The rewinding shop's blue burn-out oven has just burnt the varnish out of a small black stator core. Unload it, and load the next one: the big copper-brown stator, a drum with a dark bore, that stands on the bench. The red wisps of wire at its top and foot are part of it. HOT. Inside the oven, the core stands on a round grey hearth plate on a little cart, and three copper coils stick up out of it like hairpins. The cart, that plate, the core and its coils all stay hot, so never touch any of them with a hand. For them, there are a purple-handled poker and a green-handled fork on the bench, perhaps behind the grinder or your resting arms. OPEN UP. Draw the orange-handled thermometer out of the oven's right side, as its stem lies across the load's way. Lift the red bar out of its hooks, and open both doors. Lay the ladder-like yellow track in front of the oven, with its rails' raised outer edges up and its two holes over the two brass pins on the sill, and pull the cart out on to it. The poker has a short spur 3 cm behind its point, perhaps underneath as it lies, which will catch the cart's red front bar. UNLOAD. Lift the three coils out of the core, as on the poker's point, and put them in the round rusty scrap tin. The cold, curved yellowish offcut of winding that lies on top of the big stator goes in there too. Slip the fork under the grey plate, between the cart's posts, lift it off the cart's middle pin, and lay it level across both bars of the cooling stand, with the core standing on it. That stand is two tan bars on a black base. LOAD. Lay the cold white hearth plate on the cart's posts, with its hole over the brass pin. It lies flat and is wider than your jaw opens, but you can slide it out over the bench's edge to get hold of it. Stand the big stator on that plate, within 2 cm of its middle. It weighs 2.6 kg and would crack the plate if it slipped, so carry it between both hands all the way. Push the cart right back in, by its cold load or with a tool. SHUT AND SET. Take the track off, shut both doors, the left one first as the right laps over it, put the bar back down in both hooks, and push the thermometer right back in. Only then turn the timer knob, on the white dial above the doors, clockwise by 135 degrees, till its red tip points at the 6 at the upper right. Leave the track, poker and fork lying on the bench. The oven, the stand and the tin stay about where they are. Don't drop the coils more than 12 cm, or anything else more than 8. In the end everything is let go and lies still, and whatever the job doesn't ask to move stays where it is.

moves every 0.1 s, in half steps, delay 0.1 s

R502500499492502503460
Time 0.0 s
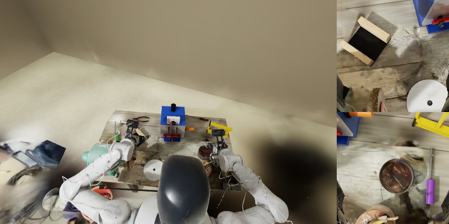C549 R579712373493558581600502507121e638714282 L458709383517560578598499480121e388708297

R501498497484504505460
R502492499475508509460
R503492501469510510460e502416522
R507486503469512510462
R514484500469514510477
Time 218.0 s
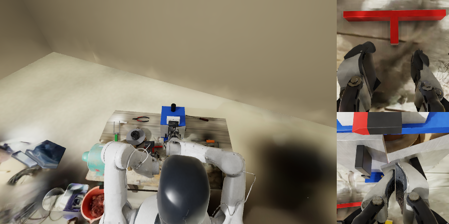C549 R516731403505553585600501494000e580664318 L477764376495569572600500507039e452645318

R498496520505508497500
R498498515504506500500
R499502513502508499500e464488492
R498504511502506499500e456480487
R500496514503506498500
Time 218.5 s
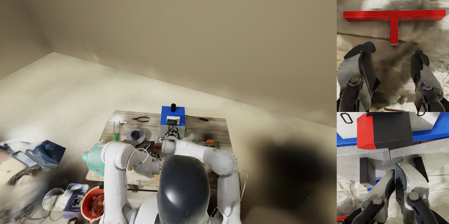C549 R514731407511551585599501487000e570662318 L477764376495569572600500507039e452645318

R505496516503508498500
R501500513502506499500e465490489
R502504506e471488488
R505494504
R505496504
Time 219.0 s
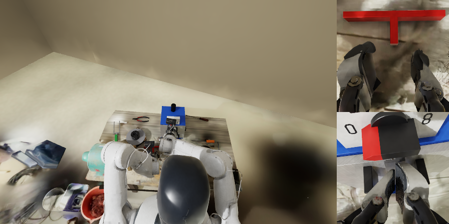C549 R514731409514550585599501483000e563660316 L477764376495569572600500507039e452646318

R504500502
R504500502
R504500502
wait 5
R499488479 L498516515
R495476458 L496532531
R496472448499500503540e493452462 L492544536
R502476451499502506540e488448455 L494544535
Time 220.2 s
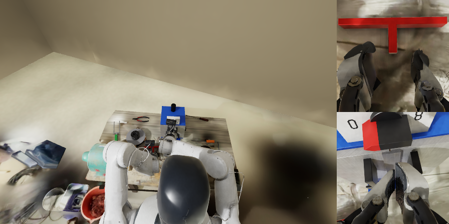C549 R514729404515550585598501482005e564657314 L477767380495568573600500507039e453648320

R526488467496510509530 L494528520498500501460
R539508480491514515511 L496512505498500501460
R555520486486520523500 L497504499498500501474
R562522487486522526500e533480484 L499502498498500501488
R569524489486522526500e532480482 L499502498500500500488
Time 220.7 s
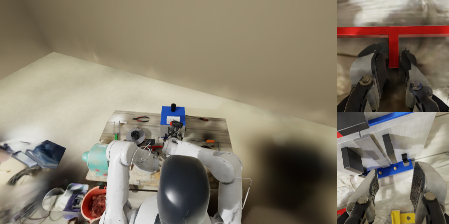C549 R522729398517559579594514470040e569651309 L477771384495569572600500507012e454653323

R573522492487522525500 L498504497501500502488
R573524496486524526500 L498504497
R572528497486524526500 L498504497
R544520498491514515500 L498502497
R544522498489514516500e526500496 L498502497
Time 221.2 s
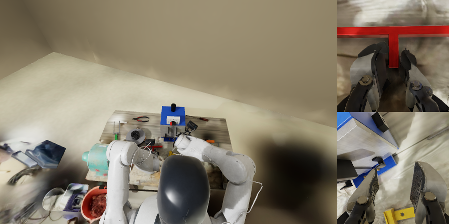C549 R539734397517571569582529450040e580649307 L477771384495568573600500506012e454653323

R554528499486518523500e537504495 L498504497
R550514504492514514500 L498504497
R544516503492514517500 L498502497
R552526500487518525500 L498502497
R547520503491516515500 L498504497
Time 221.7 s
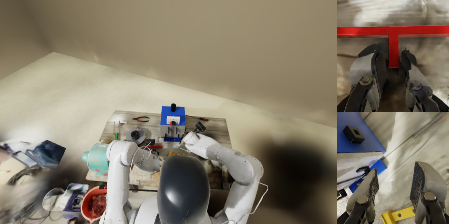C549 R550739398513579560569536438040e588651307 L477771384495568573600500506012e454653323

R543520504491516515500 L498504497
R552526503487518525500 L498502497
R545520504492514517500 L498502497
R544520503491516515500 L498504497
R549526502486518523500 L498504497
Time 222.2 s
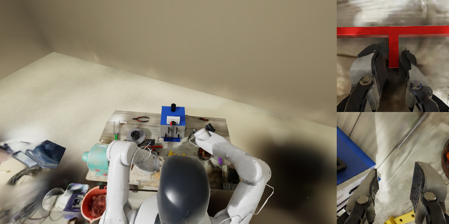C549 R562744399508585551554540426040e598655307 L477771384495568573600500506012e454653323

R569532508485524528500 L498502497
R567532509485524528500 L498502497
R566532508485524528500e528528503 L498504497
R565532509487524527500e522528505 L498504497
R567532509486524526500 L498502497
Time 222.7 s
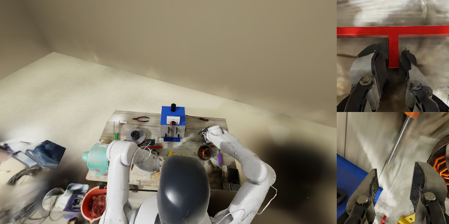C549 R577751401495592539528539413040e606662307 L477771384495568573600500506012e454653323

R561530506486522523500 L498502497
R541520505491516515500 L498504497
R531518504494512513500 L498504497
R528516503492512514500 L498502497
R530516502494512513500e496512509 L498502497
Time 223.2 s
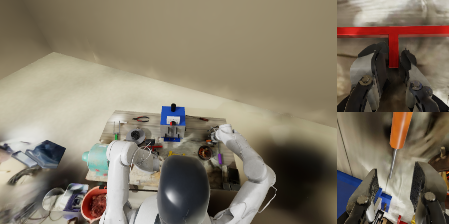C549 R589756403485593532509534406040e610668309 L477771384495568573600500506012e454653323

R524512504495510510500e491504508 L498504497
R519510500496506505500 L498504497
R513506501499504506500 L498502497
R510508501497504507500 L498502497
R513508501496506505500e491504508 L498504497
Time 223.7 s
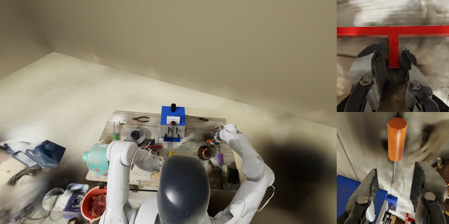C549 R594758404480593530500531405040e610671310 L477771384495568573600500506012e454653323

R510508501497506507500e489502509 L498504497
R512506500496504505500 L498502497
R512506500 L498502497
R503504501 L498504497
L498504497
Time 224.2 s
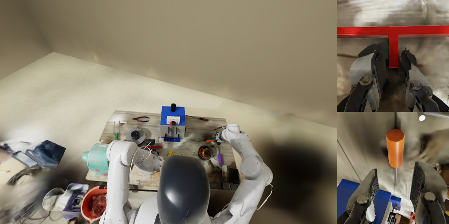C549 R597760404477593529495529404040e609672312 L477771384495568573600500506012e454652323

L498502497
L498502497
L498504497
L498502497
L498502497
L498504497
L498504497
L498502497
L498502497
L498504497
L498504497
L498502497
L498502497
L498504497
L498502497
L498502497
L498504497
L498504497
L498502497
L498502497
L498504497
L498502497
L498502497
L499480498
L502456499
L535442511500502500490
L568440521500506500490
L578448526502506499490
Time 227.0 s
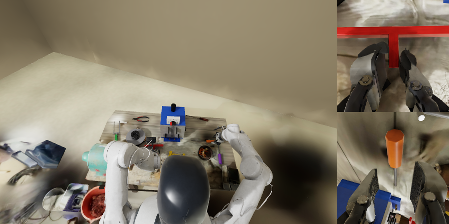C549 R597760404477593529495528404040e609672312 L481763385495570572600501505012e454647319

L570460524502504499490
L567468519500504500490
L546478513
L546478516502504499490
L553476516
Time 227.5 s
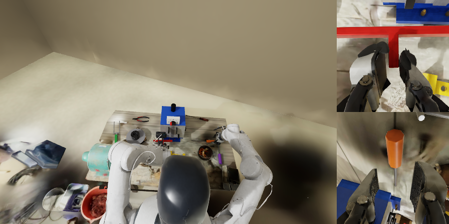C549 R597760404477593529495528404040e609672312 L497755390498569572600500502012e460645316

L565468520502506499490
L546476513
L536482515
L534486516
L537486517500502500490
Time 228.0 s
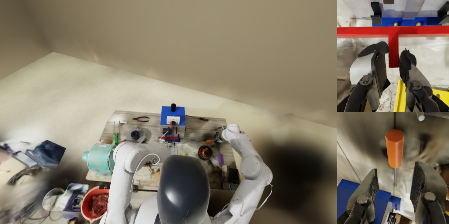C549 R597760404477593529495528404040e609672312 L508749394501569572600500499012e465645315

L529490512
L514496508
L506504510
L501508513
L500508514e492514514
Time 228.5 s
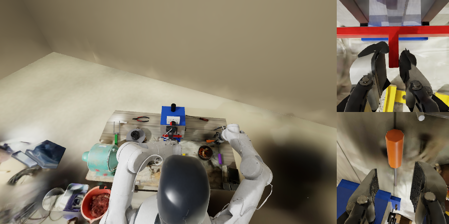C549 R597760404477593529495528404040e609672312 L513747397502569572600500498012e468647316

L500506514e491514515
L500506512
L502506511
L500506512
L500506507
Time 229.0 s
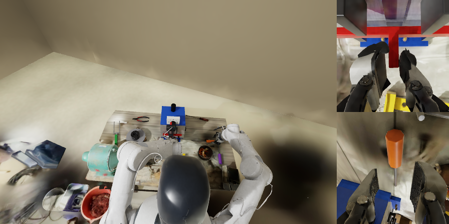C549 R597760404477593529495528404040e609672312 L514748400502569572600500498012e467649318

L499504503
hold
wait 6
L499504503503500501490
L499506503504500500490
L501510502
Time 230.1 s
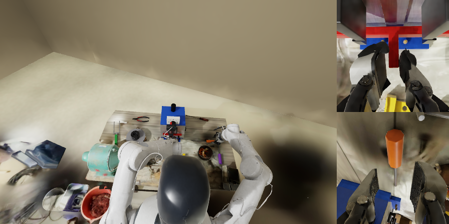C549 R597760404477593529495528404040e609672312 L514749402501568573600500498012e468650319

L499514498
L500512500
L498510501
L500512500e491512513
L500512500e490512514
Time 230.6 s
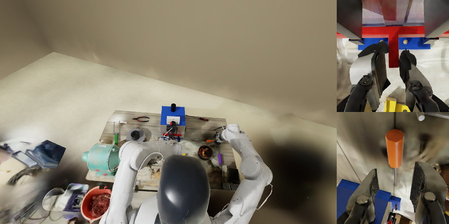C549 R597760404477593529495528404040e609672312 L514752402501567574600500498012e468652320

L501512497
L500512500
L500512500
L499512498
L499514498
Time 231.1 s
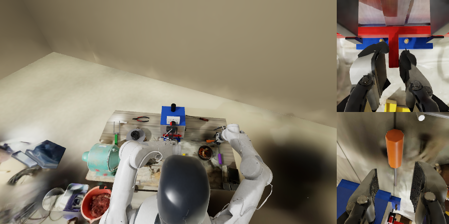C549 R597760404477593529495528404040e609672312 L514755402502568574600500498012e467654322

L499512498
L499508498
hold
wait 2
R497522507 L502502499502500499528
R492544514 L502502499502500499528
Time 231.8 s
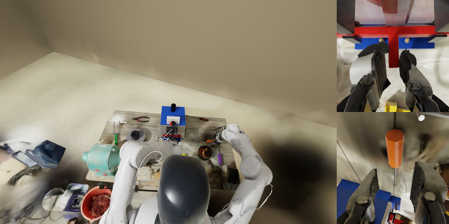C549 R597760404477593529495529404040e609673312 L514756402502567574600500498014e467655323

R489556516 L499486479500500500523
R489556516 L499468461500500500506
R494534509500500500460 L500456460501498497495
R499512503500500500460 L501456464503498493494
R502498503502500499474e487494506 L501464483506494484500
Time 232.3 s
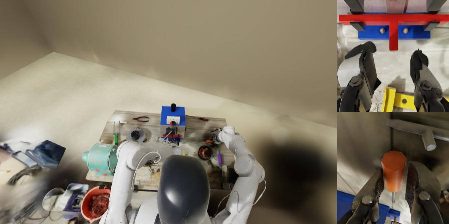C549 R595771407477593528496528404025e606680317 L514751395502567575600498499036e465651320

R501498502500500500477e484492505 L502474496506492475500
R506498501499500498477 L499478503507490470500
R507498503502500499477 L499476506509488466500
R504498502 L498478504509486466500
L498478504507486467500
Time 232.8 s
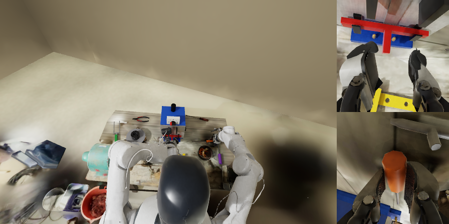C549 R595771407477593529496528404023e604679317 L514743396511559580596473507034e456649320

R504498500 L499478503507488467500
R506498501 L500478504509488466500
R506498501e486494504 L499478503508488464500
R506498501e484492505 L499480503508486464500
R506498501 L498478504509486466500
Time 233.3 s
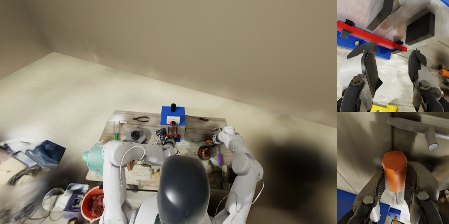C549 R594771407476593529496528404023e604678318 L514736398518546587581443513034e448651322

R506498501 L499480503509488466500
R504498502 L499478506509488466500
R503498501 L500478504507488467500
L500478504509488466500
L500476504509488466500
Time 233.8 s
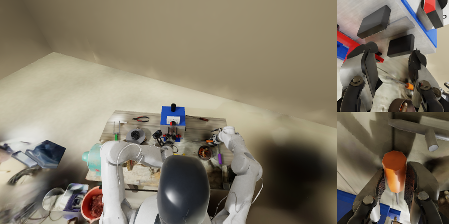C549 R595771407477593529496528404023e602678318 L514730400519532593557419515034e443656325

R504498502 L500478504508488464500
R504498502e489496505 L502476506508488464500
Re486496504 L499478506509486466500
R504498502 L500478507509488469500
R504498502 L502488503504494481500
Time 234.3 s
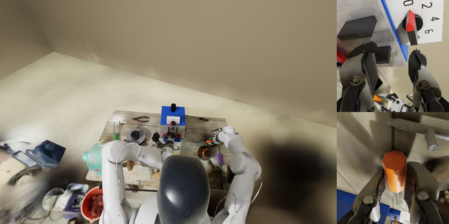C549 R595771407476593529496528404023e601677318 L514723402516518597527405513034e442661328

L499488503505494485500
L500486504505494482500
L502486503505494482500
L501488502505494485500e521492499
L502488503505494485500e522490498
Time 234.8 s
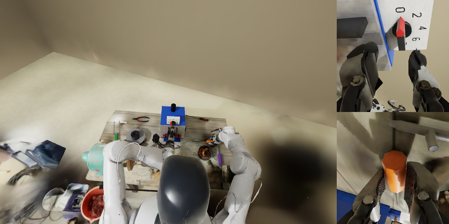C549 R595771407477593529496529404023e601677318 L513720402512511599510401510034e443664330

L500484504506494484500
L499490503505496490500
hold
hold
hold
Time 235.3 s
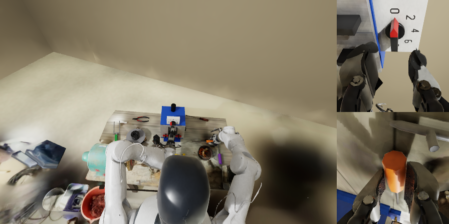C549 R595771407477593529496529404023e601677318 L514718403510507599501400507034e446663330

hold
R500476500
R498454501
R494444516513498501490
R487448525523498502490
R485454528530498502490
R481456533534496505490
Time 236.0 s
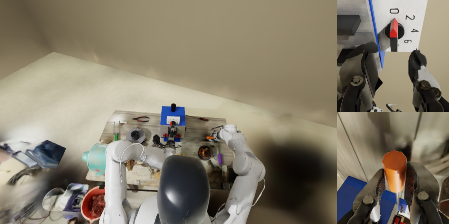C549 R594760411476589539497540408023e602671315 L514718403510507599501400506034e446663330

R480460532534496505490
R481460533534496505490
R480466529528496503490
R482472523524496504490
R483484511514498503490
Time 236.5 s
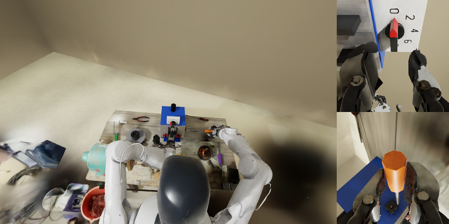C549 R589749421472573563498565424023e605667311 L514718403510507599501400506034e446663330

R484496501
R483498499
R484498501
R482496502
R484496501503500501490
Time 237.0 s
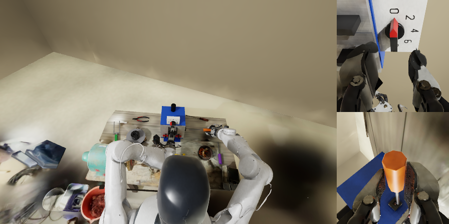C549 R586748422471570566498568427023e605666311 L514718403510507599501400506034e446663330

R487498499e507502496
R492500498
hold
R499504498
R501504497
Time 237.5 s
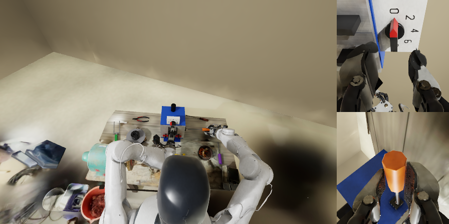C549 R584747422471569567498569428023e606666310 L514718403510507599501400506034e446663330

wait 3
R499502498503502501490
R497502499506504501490
R494502499
R496500500503502501490
R497498502503504501490
R493500500
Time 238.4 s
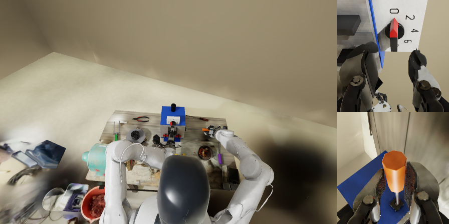C549 R584748422473567569496571430023e606666310 L514718403510507599501400506034e446663330

R488498500504502502490
R486498500
R485500498
R486498500
R482498502
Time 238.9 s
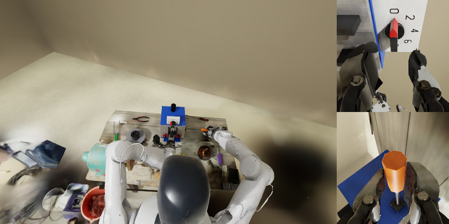C549 R581748422473565571494572431023e606665310 L514718403510507599501400506034e446663330

R482498502
R484498501
R488500500
R493500500
R493500500
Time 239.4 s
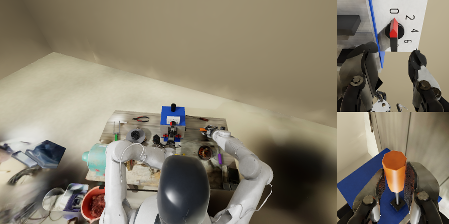C549 R579748422474565571494572431023e605665311 L514718403510507599501400506034e446663330

R494500499
R494500499
R496500500
R496500500
R496500500
R496498500
R496498500
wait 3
R472500501
R449500502
R427500501
R427500501
R448500500e498510508
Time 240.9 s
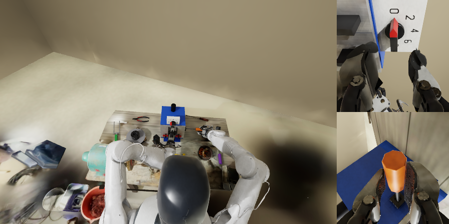C549 R568748422473565571494572431023e601665312 L514718403510507599501400506034e446663330

R458502501e506514506
R461502501
R458502501
R467502500
R474502500
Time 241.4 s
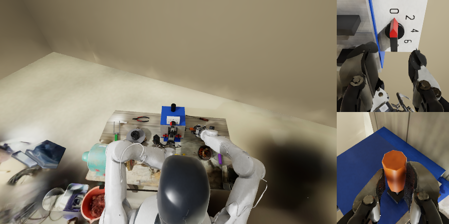C549 R557748423473565571494572431023e599666314 L514718403510507599501400506034e446663330

R481502500e508514505
R484502501e512516504
R490502499
R491502501
R491502501
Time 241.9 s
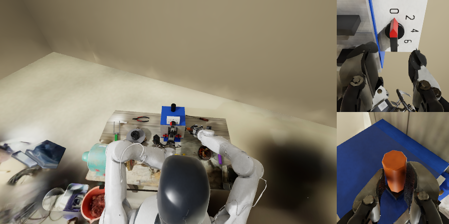C549 R552748423473565571494572431023e599668315 L514718403510507599501400506034e446663330

R488502500
R491500501
Re508510502
Re510510501
hold
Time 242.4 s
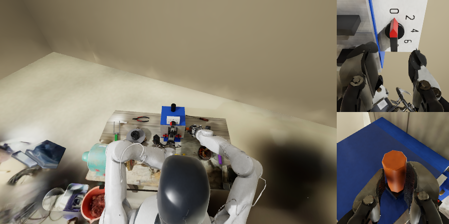C549 R550748423474565571495572431023e599669316 L514718403510507599501400506034e446664330

hold
hold
R497500499500500500518 L501502521
R497500499500500500518 L503504538
R506488487500500500515 L501506547
R513478473 L502506548
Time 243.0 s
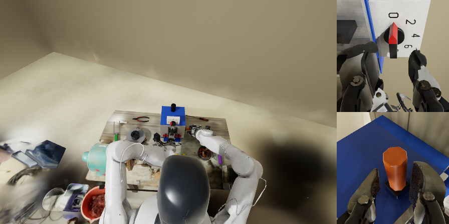C549 R549747422473565571494572431038e600668315 L514718408510506599502400506034e446665330

R522470467 L501504528497500499466
R520470468 L500504507497500499466
R518474472 L500502500499500498479
R515480479e528492477 L500502500500500500490
R512488485e524500485 L500502500500500500490
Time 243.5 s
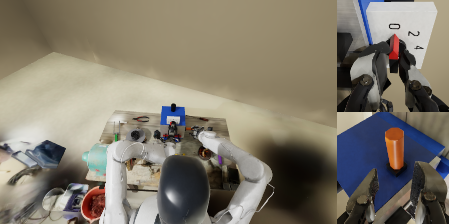C549 R552741415473565571494572431040e605663309 L514719413510507599501400507011e446667331

R509490487 L500502500500500500490
R509492487
R510492489
R510494489
R512494490
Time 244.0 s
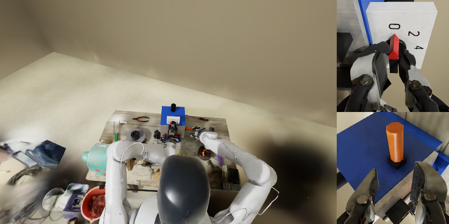C549 R553738412473565571494573431040e608662306 L514719413510507599501400507011e446667331

R512494490
R511494491
R508498495
R508502497
R506504498
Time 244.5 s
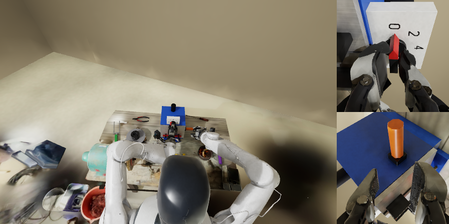C549 R554736410473565571494573431040e610661304 L514719413510507599501400507011e446667331

R506504498
R507504500
R507504500
R506504498
R506504498
R507504500
R507504500
R507504500
R507504500
R507504500
R504502500
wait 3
R517498489 L500502500501500516490
R532494480 L500502500503500531490
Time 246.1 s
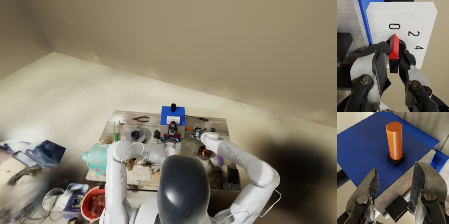C549 R555737410473565571494572431040e610661304 L514719413510507599503400506011e447667331

R539492475 L500502500506502551490
R534492476 L500502500506502558490
R528492480 L500502500504502552490
R523494483 L500502500504502540490
R512496490 L500502500502502525490
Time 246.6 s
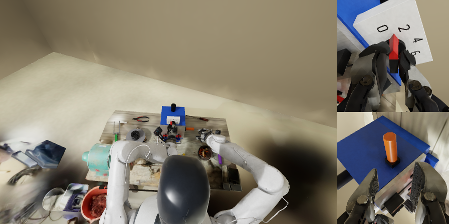C549 R564735405473565571494572431040e616660298 L514718413508506600543410502010e454661328

R510498489 L499504498501502528490e533478484
R510496489 L499504498503502534490e538476481
R511496491 L500502500504500536490
R509496492 L500504500503500534490
R509498492 L499504498501502532490
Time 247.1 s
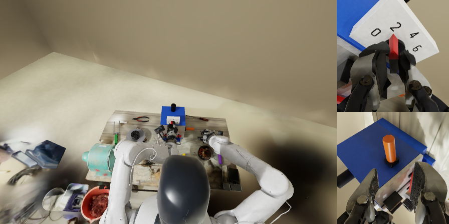C549 R567734403474565571494572431040e619660295 L514718413507505600567425499010e461656325

R509498492 L499504498501502532490
R507498493 L499504498502500525490
R502498496 L499504498503500557490
L499504498505502594490
L499504498506502607490
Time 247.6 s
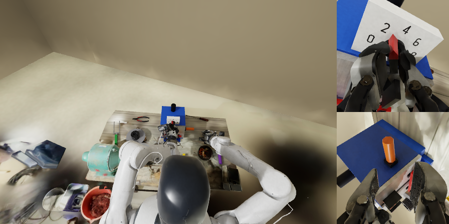C549 R569734402474565571494572431040e620660293 L514718413506504600591459496010e469653321

L497504499507502609490
L497504499505502606490e545500474
L496504498503500602490e533504481
L496506498503498583490
L496504498504498573490
